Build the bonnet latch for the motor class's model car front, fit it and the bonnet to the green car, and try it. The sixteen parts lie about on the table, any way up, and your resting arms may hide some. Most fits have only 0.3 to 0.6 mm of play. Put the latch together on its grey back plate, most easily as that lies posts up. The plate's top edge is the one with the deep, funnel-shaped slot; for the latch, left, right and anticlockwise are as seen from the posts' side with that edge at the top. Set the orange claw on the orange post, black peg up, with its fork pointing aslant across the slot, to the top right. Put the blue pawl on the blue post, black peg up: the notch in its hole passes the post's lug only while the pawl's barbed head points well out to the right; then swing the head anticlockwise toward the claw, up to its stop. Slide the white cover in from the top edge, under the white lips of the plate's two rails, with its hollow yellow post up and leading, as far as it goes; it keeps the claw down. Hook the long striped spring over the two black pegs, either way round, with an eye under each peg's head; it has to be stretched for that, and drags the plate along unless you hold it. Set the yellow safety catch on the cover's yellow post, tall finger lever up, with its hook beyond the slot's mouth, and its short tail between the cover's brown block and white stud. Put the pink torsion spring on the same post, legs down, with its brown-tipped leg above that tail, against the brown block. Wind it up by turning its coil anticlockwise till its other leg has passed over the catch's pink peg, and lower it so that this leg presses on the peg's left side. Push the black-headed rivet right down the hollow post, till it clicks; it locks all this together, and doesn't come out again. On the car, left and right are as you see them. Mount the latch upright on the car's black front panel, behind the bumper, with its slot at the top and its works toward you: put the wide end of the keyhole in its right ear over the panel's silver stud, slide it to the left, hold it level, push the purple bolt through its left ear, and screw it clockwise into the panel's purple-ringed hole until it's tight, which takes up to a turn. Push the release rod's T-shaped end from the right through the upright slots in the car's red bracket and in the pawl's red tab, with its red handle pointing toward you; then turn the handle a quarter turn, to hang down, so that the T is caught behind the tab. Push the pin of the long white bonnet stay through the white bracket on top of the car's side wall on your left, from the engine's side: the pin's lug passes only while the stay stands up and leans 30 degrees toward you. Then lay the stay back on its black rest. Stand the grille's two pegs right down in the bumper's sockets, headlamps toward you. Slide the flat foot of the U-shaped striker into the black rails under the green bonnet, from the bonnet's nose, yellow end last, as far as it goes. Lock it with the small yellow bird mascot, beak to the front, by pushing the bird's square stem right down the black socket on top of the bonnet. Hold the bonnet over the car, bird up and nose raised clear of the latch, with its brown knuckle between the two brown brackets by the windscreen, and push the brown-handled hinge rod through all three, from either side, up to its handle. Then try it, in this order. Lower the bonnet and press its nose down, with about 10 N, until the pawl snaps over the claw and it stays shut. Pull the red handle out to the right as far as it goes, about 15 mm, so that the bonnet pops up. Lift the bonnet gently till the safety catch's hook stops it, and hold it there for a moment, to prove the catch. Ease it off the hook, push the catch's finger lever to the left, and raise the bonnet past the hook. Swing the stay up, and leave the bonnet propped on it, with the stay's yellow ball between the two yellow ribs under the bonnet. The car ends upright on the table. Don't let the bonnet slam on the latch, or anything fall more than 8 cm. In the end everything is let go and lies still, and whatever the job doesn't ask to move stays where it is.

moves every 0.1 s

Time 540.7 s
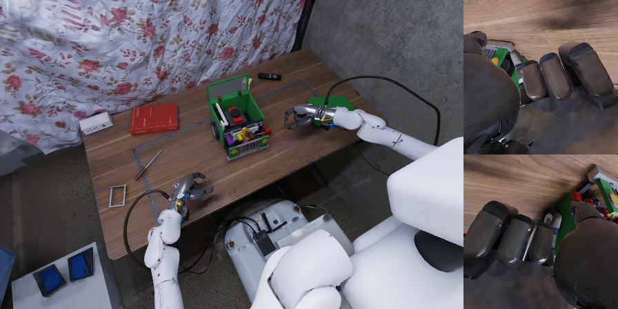C559 R564713416457590488525499403018e679666333 L475718343567572520448525582036e477655218

R520499512 L485501490499504507500
R520499512500501498500 L485501490499504507495
R525500514500501498500 L483502486499506510495
R533500521501503497500 L478502485499506512500
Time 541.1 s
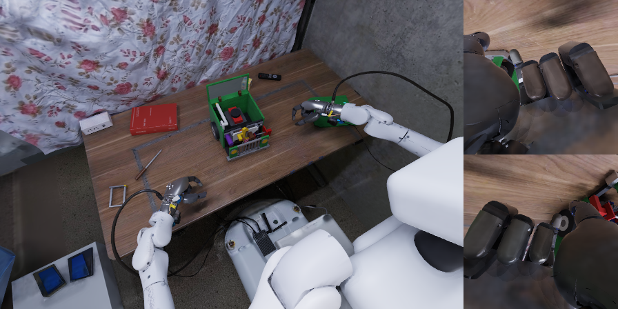C559 R575714423460591490522499403018e682663333 L467719338557581514452519586031e474652219

R521500512 L486500491500504507500
R520500512500502499505 L486501490500504507500
R525501514500501498505 L482503487499505509500
R532501520500502497500e508487503 L478502486499506511500
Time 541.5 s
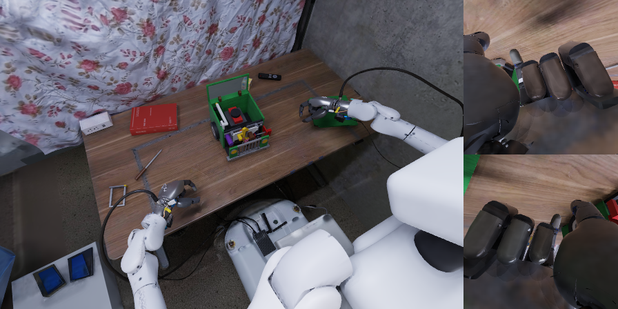C559 R585715429463592491520498402022e684660333 L461720333548587510457514589031e472649219

R520499513 L486501491499504507500
R521500513501502498500 L486500491500504507500
R525502515501502498500 L482502487500506510500
R532503519501503497500 L478502485499506511500
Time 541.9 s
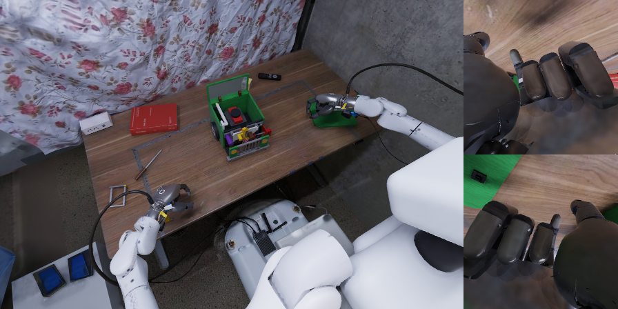C559 R595716435466594493517499401022e686657334 L455722329537593506462509592031e471647220

R520501512 L485500491499503507500
R519501512500501498500 L486501492500504507500
R524502515500501498500 L483504487499506509500
R531502521501503497500 L478503486499506511500
